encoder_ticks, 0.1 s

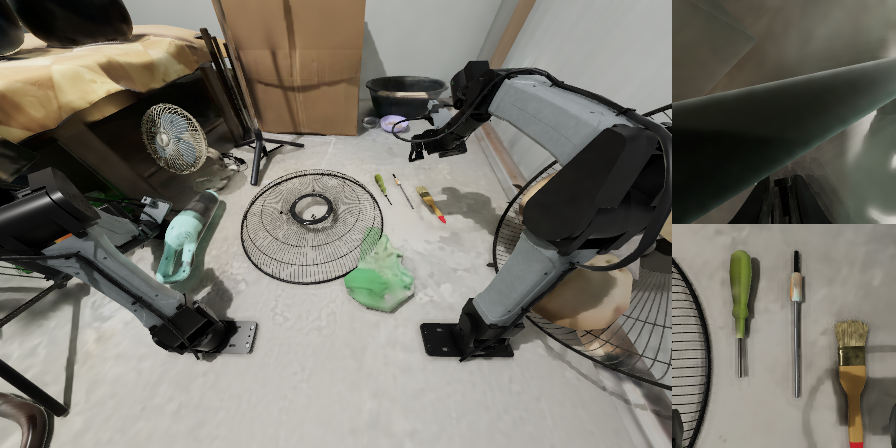R joints 3 105 105 -59 -5 -8, 456 -269 224, 50 11 -86, 22 -98 0, 98. L joints 50 120 54 31 19 52, 363 657 16, 75 38 -54, 5 -85 -53, 11. Camera -69 -3 548, 62 2 -78, 1 -100 -1
2081,3245,3244,1375,1990,1959,98,2618,3412,2667,2399,2268,2638,11

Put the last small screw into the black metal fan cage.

2081,3245,3244,1375,1990,1959,98,2597,3420,2679,2397,2220,2633,11
